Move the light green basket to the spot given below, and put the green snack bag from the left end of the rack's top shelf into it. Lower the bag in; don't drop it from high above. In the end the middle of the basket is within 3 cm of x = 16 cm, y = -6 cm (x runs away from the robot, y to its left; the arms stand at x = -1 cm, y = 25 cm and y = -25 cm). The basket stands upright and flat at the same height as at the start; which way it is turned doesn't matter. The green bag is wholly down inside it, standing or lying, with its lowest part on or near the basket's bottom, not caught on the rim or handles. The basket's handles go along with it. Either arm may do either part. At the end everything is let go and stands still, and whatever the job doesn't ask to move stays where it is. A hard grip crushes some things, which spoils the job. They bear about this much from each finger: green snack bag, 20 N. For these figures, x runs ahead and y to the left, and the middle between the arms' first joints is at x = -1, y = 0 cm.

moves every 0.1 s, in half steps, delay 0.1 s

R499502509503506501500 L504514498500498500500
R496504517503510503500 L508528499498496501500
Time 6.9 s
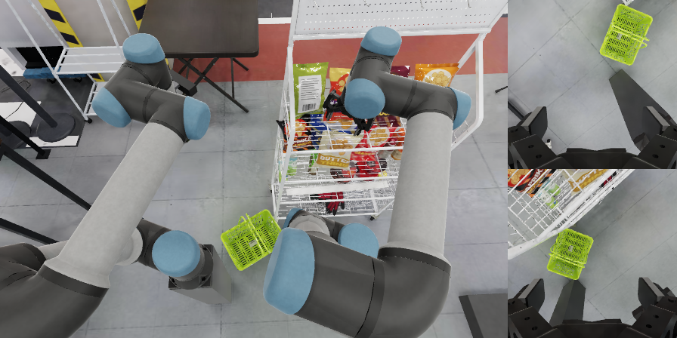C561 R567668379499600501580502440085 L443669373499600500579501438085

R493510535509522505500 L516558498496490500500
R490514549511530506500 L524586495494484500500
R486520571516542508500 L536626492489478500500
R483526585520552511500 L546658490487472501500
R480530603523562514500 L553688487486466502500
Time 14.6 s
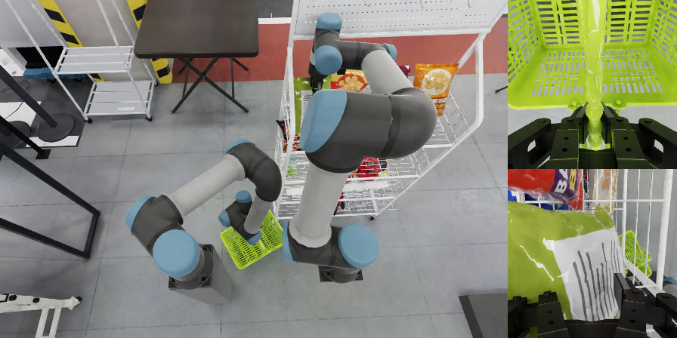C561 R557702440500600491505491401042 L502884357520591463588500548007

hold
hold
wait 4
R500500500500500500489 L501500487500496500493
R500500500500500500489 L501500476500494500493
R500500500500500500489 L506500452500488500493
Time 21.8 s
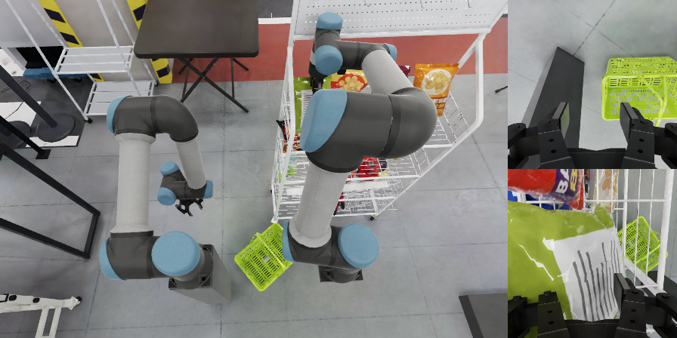C561 R557702440500600491505491400042 L428830370527590467578500562047

hold
hold
hold
R500500500500500500488
R500500500500500500488
R500500500500500500488
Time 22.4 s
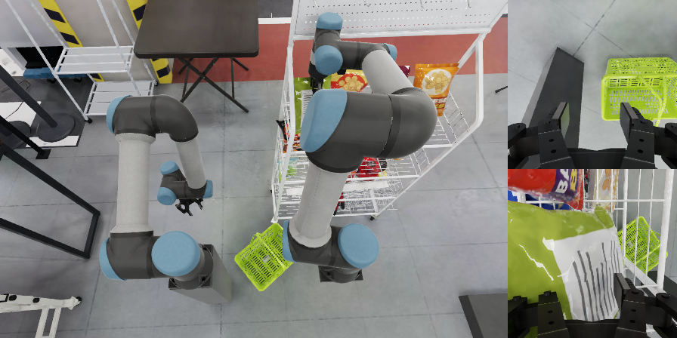C561 R557702440500600491505491401042 L428830370527590467578500562047

hold
R500500500500500500494
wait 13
R500496500
R502492499
R501484497
R501476497
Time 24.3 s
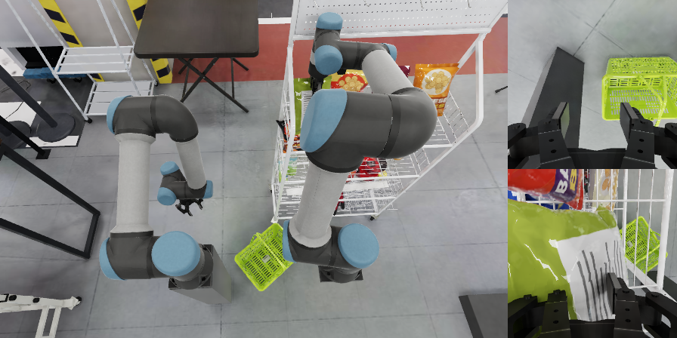C561 R557702440500600491505491401030 L428830370527590467578500562047

R501472497
R501468497
R501470497
R502472499
R502478499
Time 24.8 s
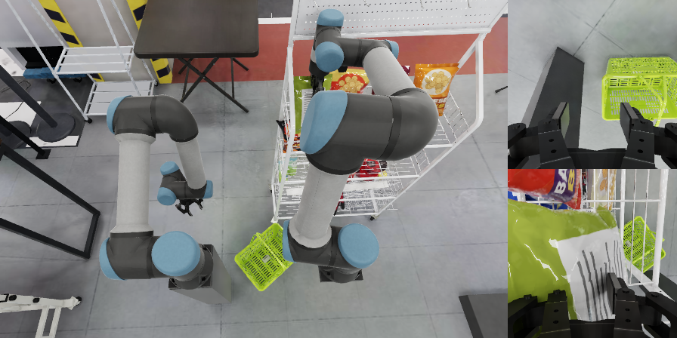C561 R557699439500600491505491401030 L428830370527590467578500562047

R502484499
R503488501
R501492502
R501492502
R501494502
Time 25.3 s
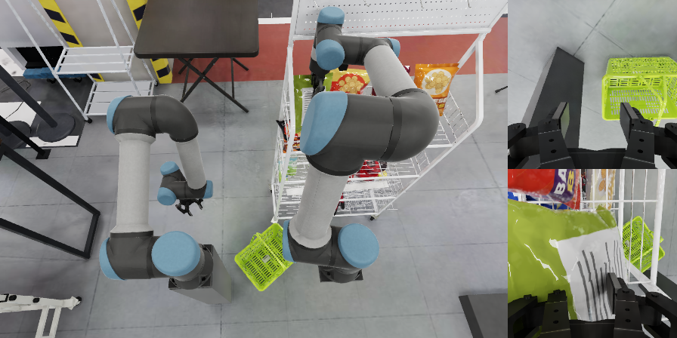C561 R557697439500600491505491401030 L428830370527590467578500562047

R501494502
R501496502
hold
hold
hold
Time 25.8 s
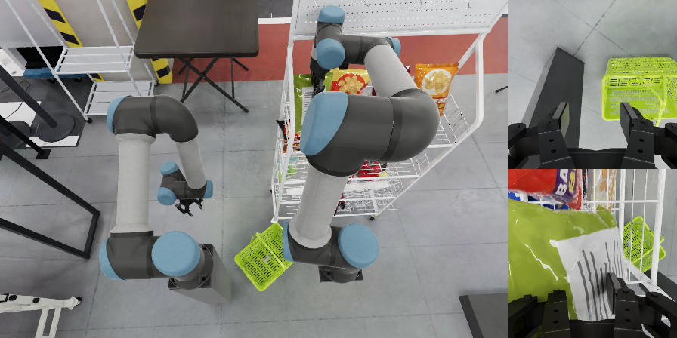C561 R557696439500600491505491400030 L428830370527590467578500562047

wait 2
R503496490
R503490481
R506478463
R508468445
R509464427
R512462413
R512468393
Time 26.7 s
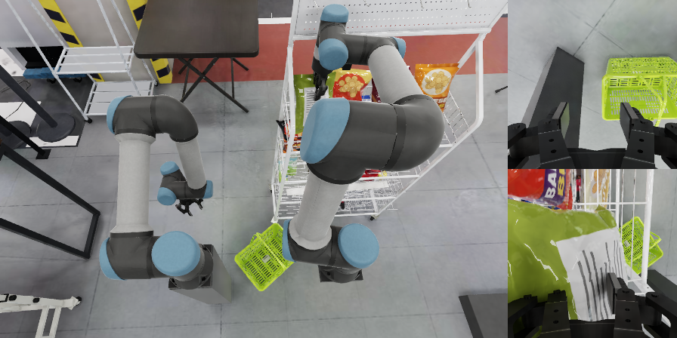C561 R558692434500600492505492400030 L428830370527590467578500562047

R514476377
R516484355
R516490338
R517494325
R517496316
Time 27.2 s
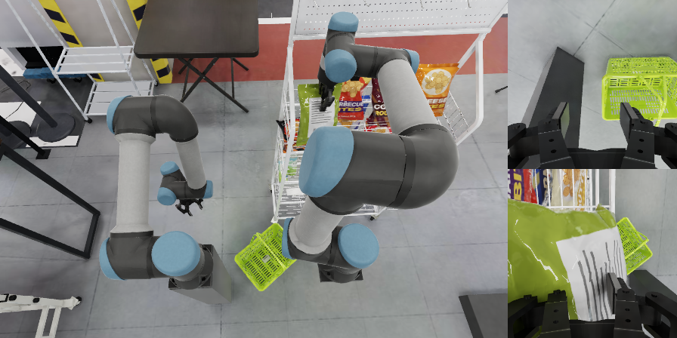C561 R560687415500600492505492400030 L428830370527590467578500562047

R513506311497498499500
R509514311497494499500
R491548320497484499500
R475576333498474501500
R449618361498462501500
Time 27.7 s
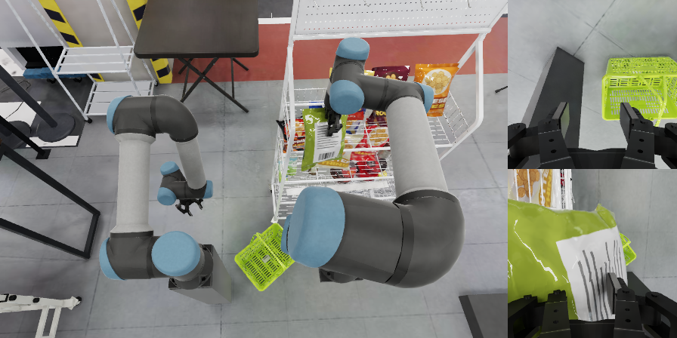C561 R562688388500600492507492401030 L428830370527590467578500562047

R429652386500450500500
R413676410500442500500
R403690423500438500500
R398696432500434500500
R396700432497434499500
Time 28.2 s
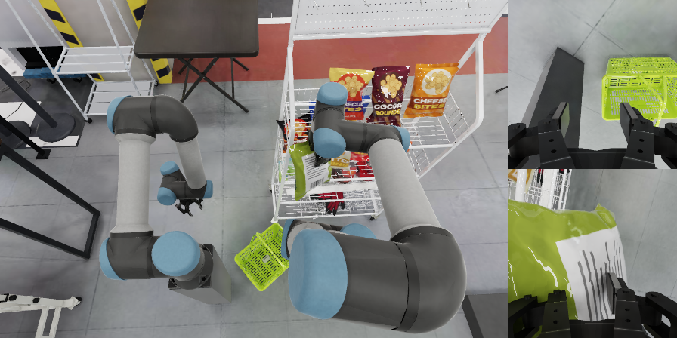C561 R552710372502600492532492405030 L428830370527590467578500562047

R396702432497430499500
R398702430497428499500
R401702426497422499500
R402702424500420500500
R406700420500414500500
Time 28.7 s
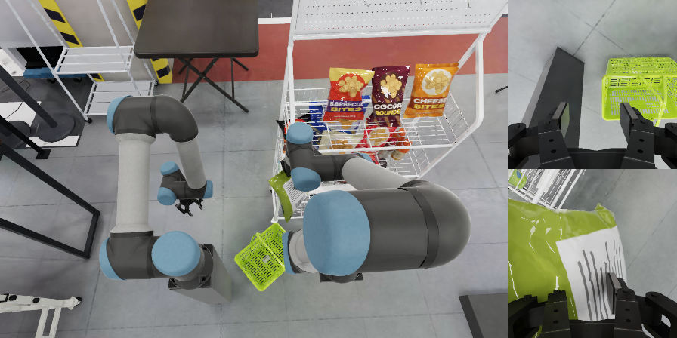C561 R536740363505600494563492423030 L428830370527590467578500562047

R410698418500412500500
R416692416497410499500
R420686416497408499500
R425682416497408499500
R427678417499408498500
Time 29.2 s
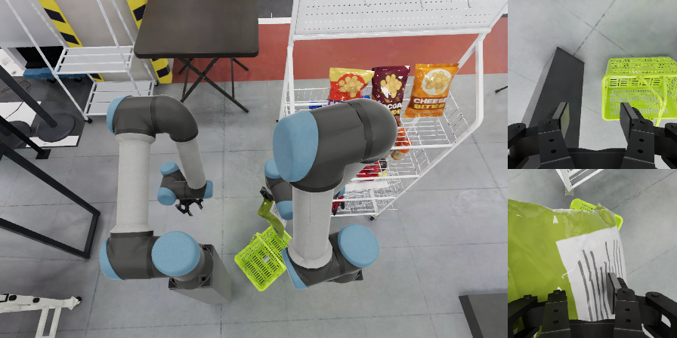C561 R522769353507600497591492459030 L428830370527590467578500562047

R429678417499408498500
R432676418499408498500
R436680418500410500500
R442682416500412500500
R454678415500420500500
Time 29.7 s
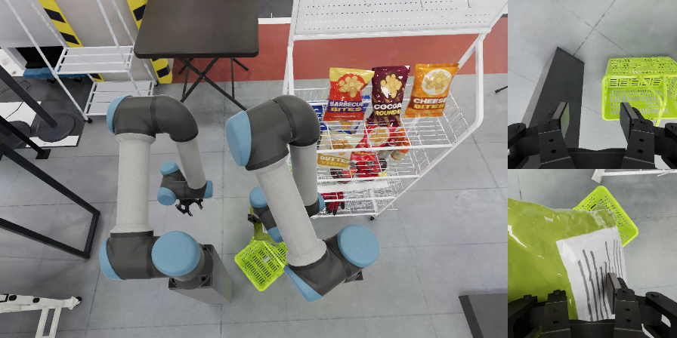C561 R511795342508600501600492505030 L428830370527590467578500562047

R465674415499428498500
R478660420499440498500
R489650425499450498500
R498634432499458498500
R502620436500466500500
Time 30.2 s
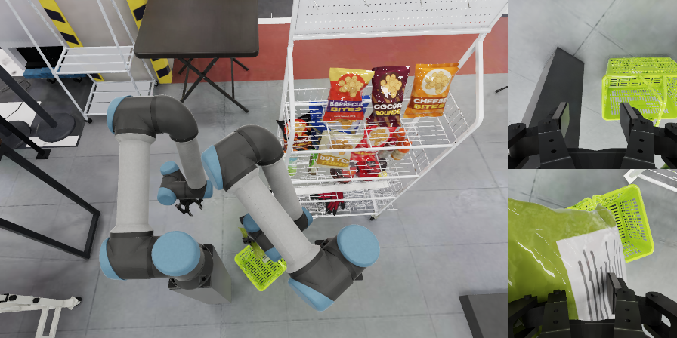C561 R505820331508600504592491539030 L428830370527590467578500562047

R505602444500472500500
R505588450500476500500
R505572459499480498500
R506558467499484498500
R505540476499488498500
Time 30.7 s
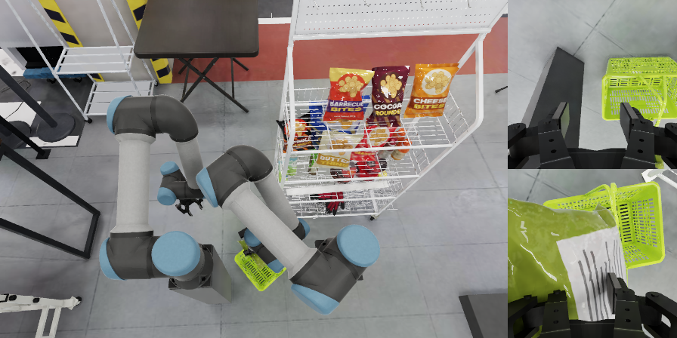C561 R505835324507600505585491551030 L428830370527590467578500562047

R504524483499492498500
R504514488
R504508490
R503504492
R505504491
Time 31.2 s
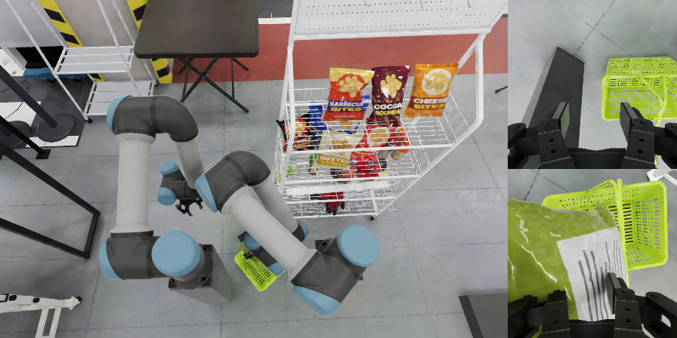C561 R505839322507600505583491555030 L428830370527590467578500562047

R504502494
R503502497
hold
hold
hold
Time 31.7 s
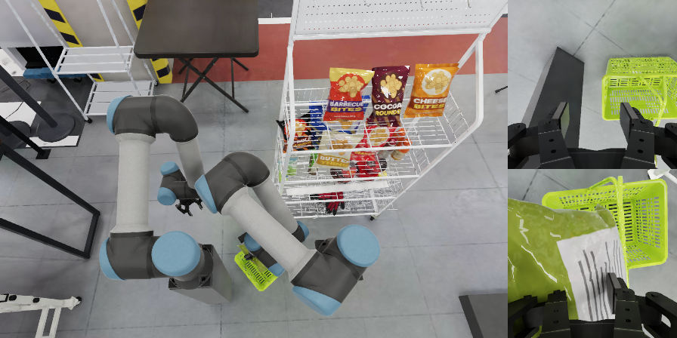C561 R506839321508600505583491555030 L428830370527590467578500562047

hold
R498510501
R498522501
R498546501
R496566502500502500500
R498596501
R498618501
R498642501
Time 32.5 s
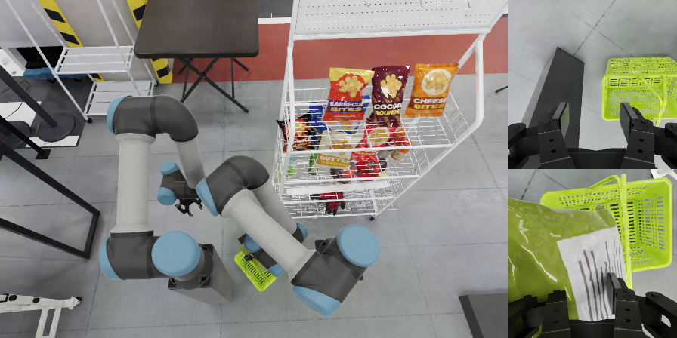C561 R506847322508600505583491555030 L428830370527590467578500562047

R500660500
R500672500
R502678499
R504680500
R505682502
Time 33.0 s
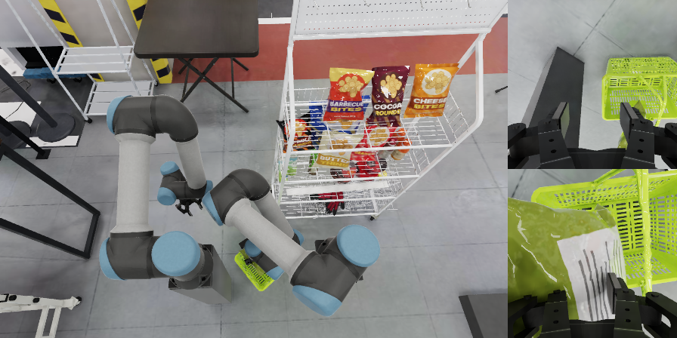C561 R505870322508600505583491555030 L428830370527590467578500562047

R508680503
R511676506
R512664508
R512654508
R512636508
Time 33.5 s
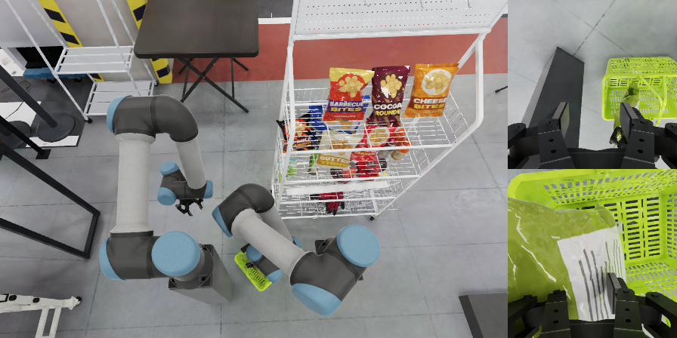C561 R506897322508600505583491555030 L428830370527590467578500562047

R509622507
R509606505
R506594504
R506584504
R503578503
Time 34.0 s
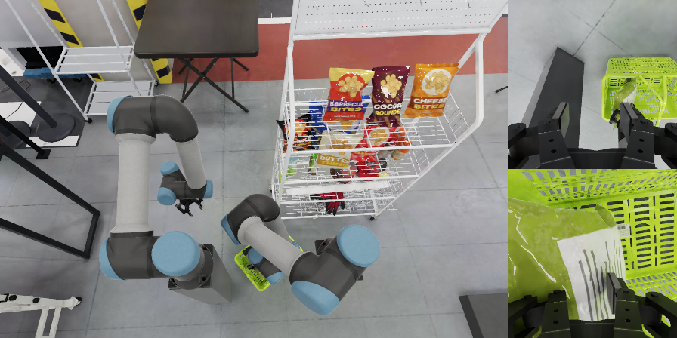C561 R507915323508600505583491555030 L428830370527590467578500562047

R503566503
R501556502
R501538502
R501524502
R501512502
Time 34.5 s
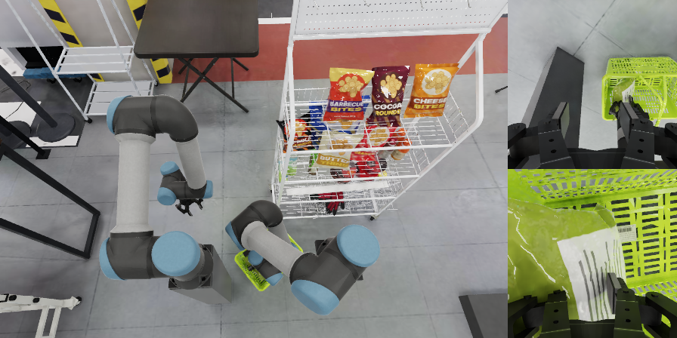C561 R508925323508600505583491555030 L428830370527590467578500562047

R503506501
hold
hold
hold
hold
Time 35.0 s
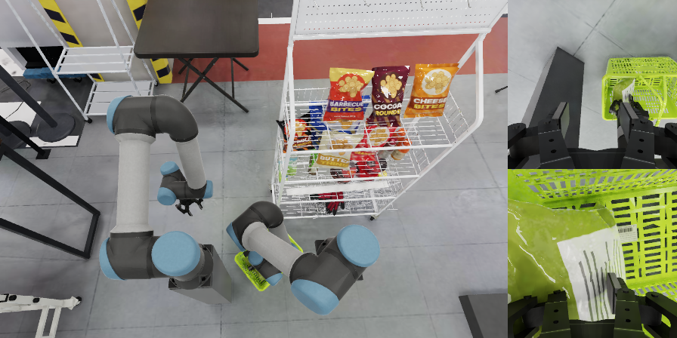C561 R508926324508600505583491555030 L428830370527590467578500562047

R500498500500500500524
R500498500500500500524
R500498500500500500524
R498498501501500502524
R498498501501500502517
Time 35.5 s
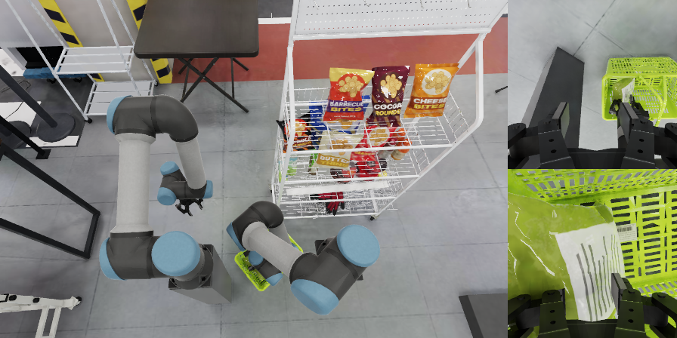C561 R508926323508600505583491555044 L428830370527590467578500562047

hold
hold
hold
hold
hold
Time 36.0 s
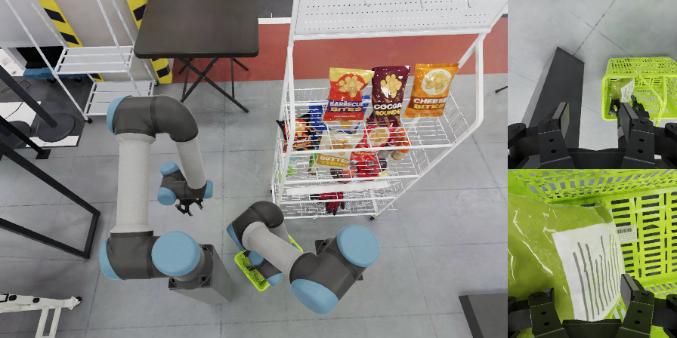C561 R508926324507600505583491554054 L428830370527590467578500562047

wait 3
R499486498
R497472497
R493440494
R489414494
R485386491
R483366490
R482340488
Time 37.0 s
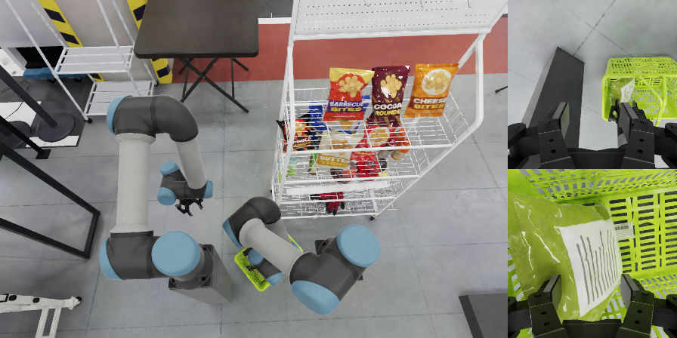C561 R507916323507600505584491554054 L428830370527590467578500562047

R479318487
R481314486
R481316486
R484334487
R485354489
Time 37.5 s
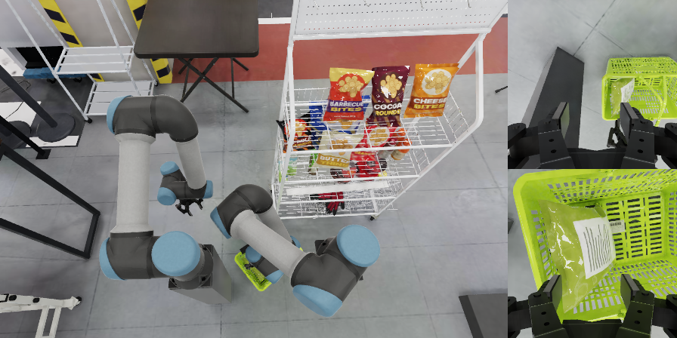C561 R505891321507600505584491554054 L428830370527590467578500562047

R487382490
R489406494
R491436495
R492460497
R495478498
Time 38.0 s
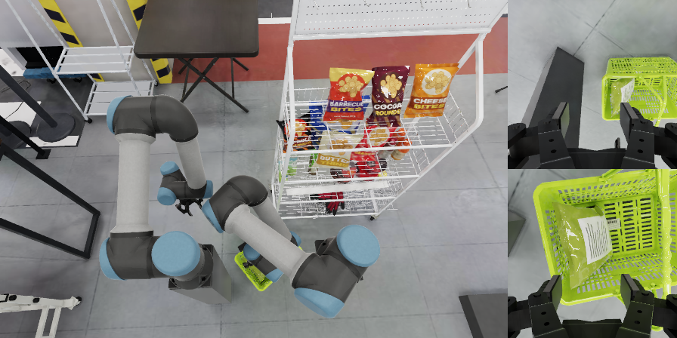C561 R504874320508600505584491554054 L428830370527590467578500562047

R496488500
R496494500
R496496500
R496498502
hold
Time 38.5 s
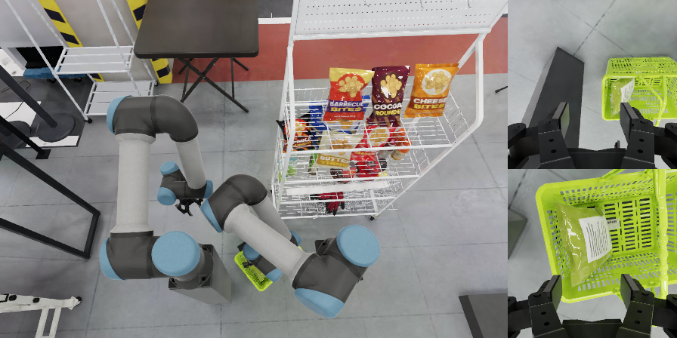C561 R503872319507600505583491554054 L428830370527590467578500562047

hold
hold
hold
hold
hold
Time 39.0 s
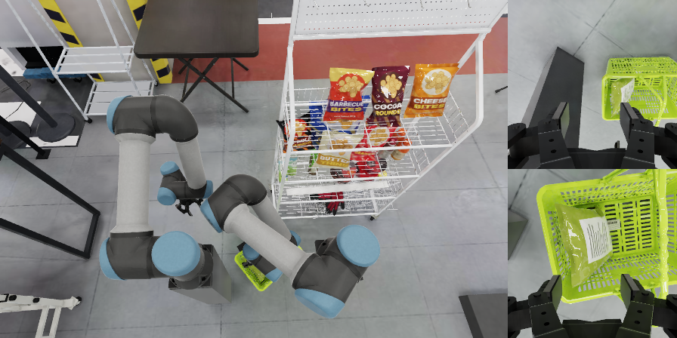C561 R503872319507600505583491554054 L428830370527590467578500562047

hold
hold
hold
hold
hold
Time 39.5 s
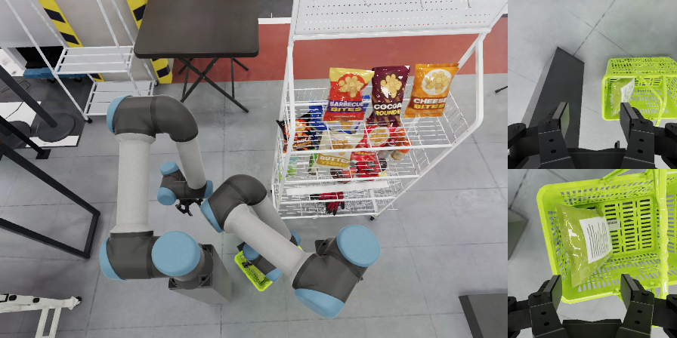C561 R503872319507600505583491555054 L428830370527590467578500562047

hold
hold
hold
hold
hold
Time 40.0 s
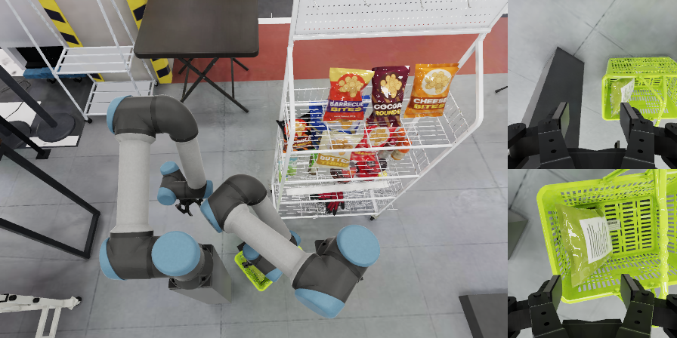C561 R503872319507600505583491555054 L428830370527590467578500562047

done
